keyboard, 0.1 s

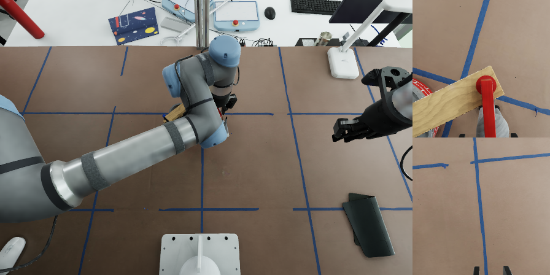R 391 464 174, 0 100 0, 100 0 -10, 30. L 44 622 334, 0 100 0, 95 0 30, 54. Camera 696, 1 94 35, 100 -1 0

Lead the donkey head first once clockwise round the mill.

L> x4
